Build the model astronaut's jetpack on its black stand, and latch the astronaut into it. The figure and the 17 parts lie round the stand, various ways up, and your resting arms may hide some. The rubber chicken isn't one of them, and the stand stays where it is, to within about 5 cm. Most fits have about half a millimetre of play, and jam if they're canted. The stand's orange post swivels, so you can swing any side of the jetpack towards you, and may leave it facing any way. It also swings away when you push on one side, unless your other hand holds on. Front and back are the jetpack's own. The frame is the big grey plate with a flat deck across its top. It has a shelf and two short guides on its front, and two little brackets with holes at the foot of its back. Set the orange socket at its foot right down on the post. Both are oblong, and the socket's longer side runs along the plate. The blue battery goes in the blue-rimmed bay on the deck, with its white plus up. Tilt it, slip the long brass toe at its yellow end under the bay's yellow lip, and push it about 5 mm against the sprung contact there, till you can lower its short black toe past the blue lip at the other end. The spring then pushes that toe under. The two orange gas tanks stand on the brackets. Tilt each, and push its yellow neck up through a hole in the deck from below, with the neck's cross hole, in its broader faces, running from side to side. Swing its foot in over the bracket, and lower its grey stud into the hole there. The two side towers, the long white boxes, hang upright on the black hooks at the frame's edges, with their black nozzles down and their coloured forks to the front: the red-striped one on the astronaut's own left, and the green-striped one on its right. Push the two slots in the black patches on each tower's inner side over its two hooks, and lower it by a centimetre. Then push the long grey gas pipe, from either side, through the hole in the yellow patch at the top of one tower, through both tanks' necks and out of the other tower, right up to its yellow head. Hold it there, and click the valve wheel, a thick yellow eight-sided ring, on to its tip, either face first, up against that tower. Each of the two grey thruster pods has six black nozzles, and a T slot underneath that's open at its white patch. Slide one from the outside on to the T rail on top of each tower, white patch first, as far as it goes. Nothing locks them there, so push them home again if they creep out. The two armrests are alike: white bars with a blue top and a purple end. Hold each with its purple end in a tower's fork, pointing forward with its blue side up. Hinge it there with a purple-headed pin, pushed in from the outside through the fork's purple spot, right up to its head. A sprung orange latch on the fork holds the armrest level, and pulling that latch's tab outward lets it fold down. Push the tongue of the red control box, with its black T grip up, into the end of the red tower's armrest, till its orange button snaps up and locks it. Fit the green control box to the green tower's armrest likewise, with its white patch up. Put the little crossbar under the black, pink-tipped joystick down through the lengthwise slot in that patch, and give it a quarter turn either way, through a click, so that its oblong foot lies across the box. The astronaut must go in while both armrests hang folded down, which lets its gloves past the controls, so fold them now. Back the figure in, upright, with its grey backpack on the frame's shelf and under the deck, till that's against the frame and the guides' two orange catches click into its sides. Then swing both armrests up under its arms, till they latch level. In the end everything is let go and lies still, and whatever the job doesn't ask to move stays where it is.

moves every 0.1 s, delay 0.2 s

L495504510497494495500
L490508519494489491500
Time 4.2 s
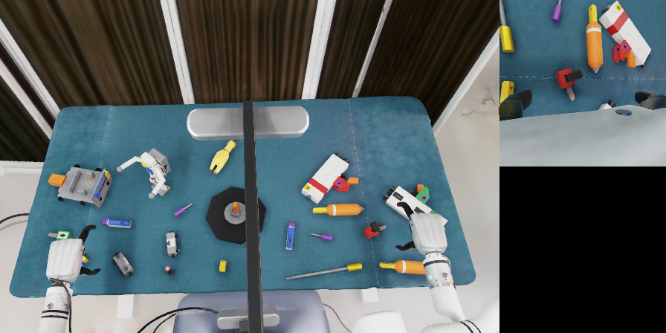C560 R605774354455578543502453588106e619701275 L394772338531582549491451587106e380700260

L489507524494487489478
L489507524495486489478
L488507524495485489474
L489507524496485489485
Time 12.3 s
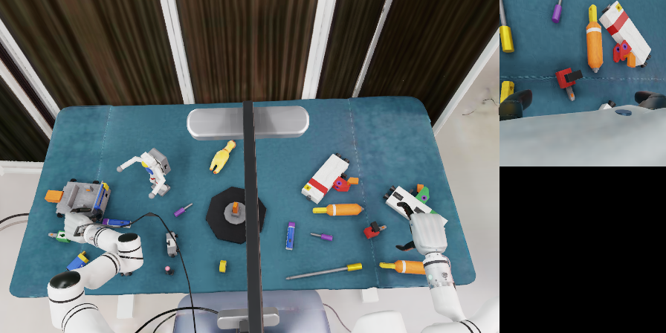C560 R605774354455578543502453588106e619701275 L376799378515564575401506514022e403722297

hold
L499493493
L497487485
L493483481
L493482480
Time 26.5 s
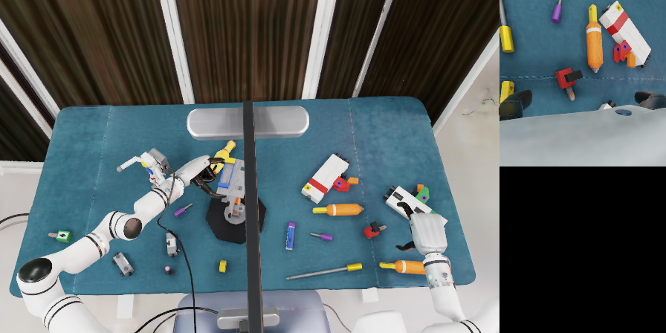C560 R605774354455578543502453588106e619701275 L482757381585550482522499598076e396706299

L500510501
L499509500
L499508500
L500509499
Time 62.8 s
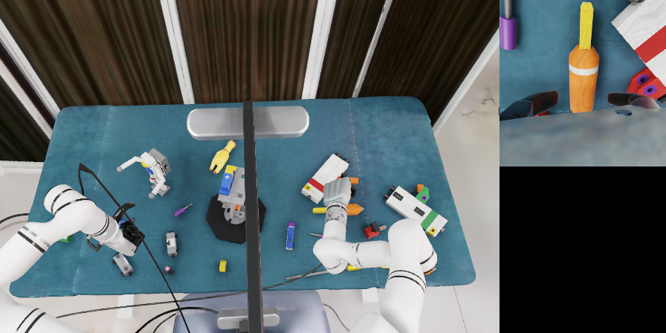C560 R572799382524597502494499600054e586713317 L422750355520541589485591461048e386675284

hold
hold
hold
R502508501
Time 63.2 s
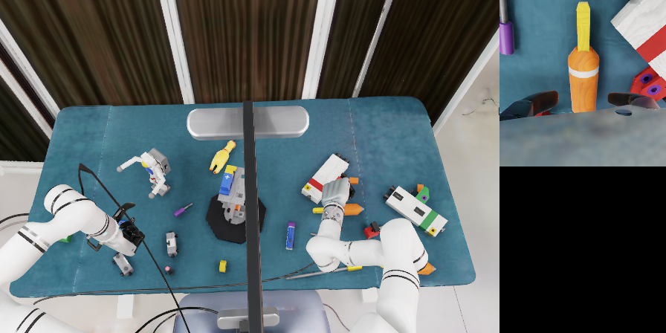C560 R571799382525597501498500600054e583715318 L422750355520541589485591461048e386675284

R504514501500499499500
R504514498
R504512498
R503511499
R503510498
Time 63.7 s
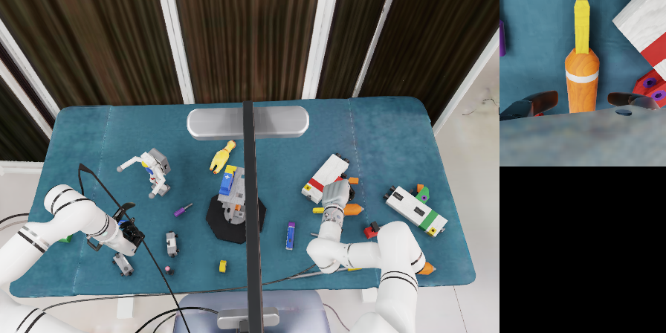C560 R572803382526597501497499600054e582717317 L422750355520541589485591461048e386675284

R502506498
R502505499
R502507500
R502509499
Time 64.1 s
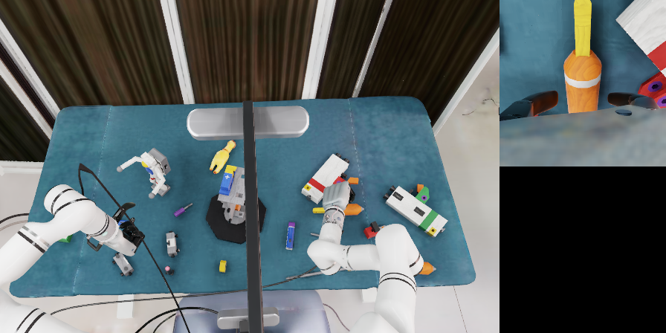C560 R573806382526597501497499600054e582719316 L422750355520541589485591461048e386675284

R502509498
R502505498499500500460
R502502499499500500460
R501501500500500500466
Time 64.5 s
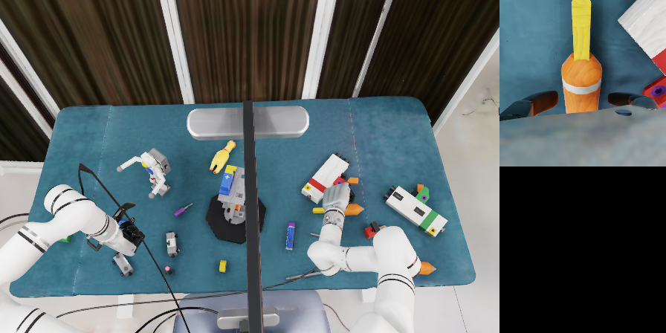C560 R574809382526597501497500600046e581721316 L422750355520541589485591461048e386675284

R501501499500501500472
R501501499500500500472
R501501499500500500472
hold
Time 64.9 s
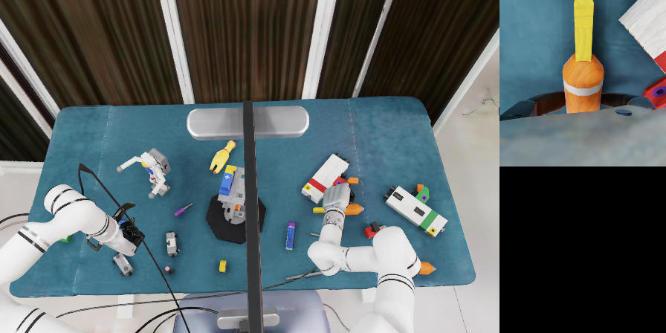C560 R574809382526597501497500600036e581721316 L422750355520541589485591461048e386675284

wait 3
R500489499
R500478499
R497465504506503506490
R491459506511506512490
R482464504511505515490
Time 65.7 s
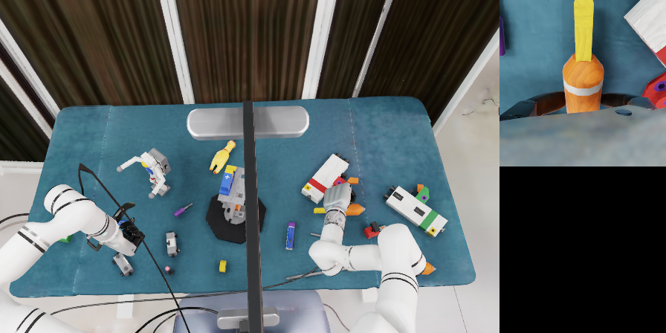C560 R573804381524597501498500600036e583718316 L422750355520541589485591461048e386675284

R475470504510504516490
R469479503508502516490
R467485503507502517490
R478491502504501511490
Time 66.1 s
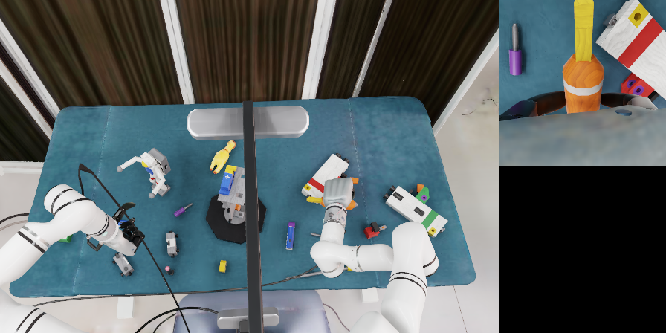C560 R565792381502599512506488599036e588714315 L422750355520541589485591461048e386675284

R476494502503501511490
R469495502504501515490
R474496502503500511490
R475497501502500511490
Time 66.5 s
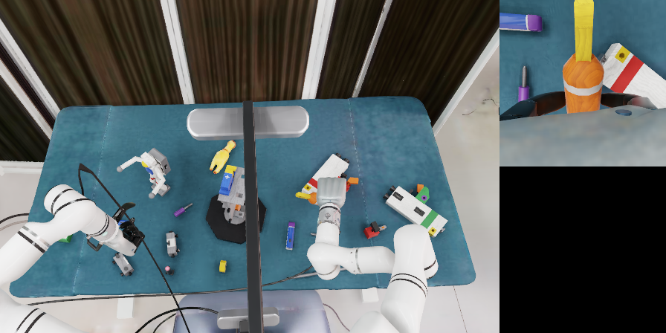C560 R554789381483597517511484598036e588716314 L422750355520541589485591461048e386675284

R468496502503501516490
R474497501502500512490
R474497502502500512490
R468496503502501516490
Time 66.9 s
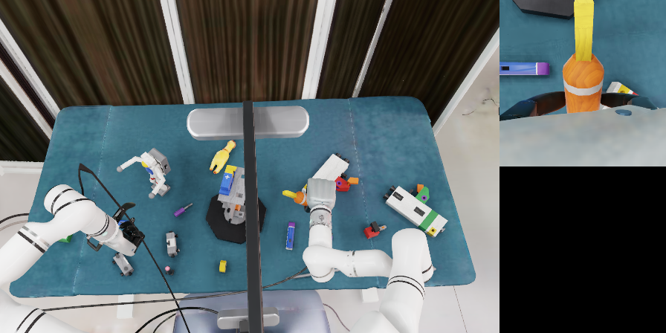C560 R543789381466592520515485598036e587719313 L422750355520541589485591461048e386675284

R474497502501500512490
R475496502501500511490
R469495503501501515490
R473496502501500512490
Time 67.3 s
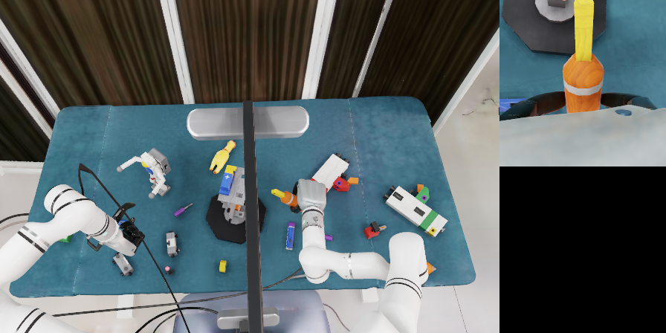C560 R532788381450584520518487598036e586722312 L422750355520541589485591461048e386675284

R475494504501500512490
R470493506501501515490
R474494504501500512490
R477494504500500510490
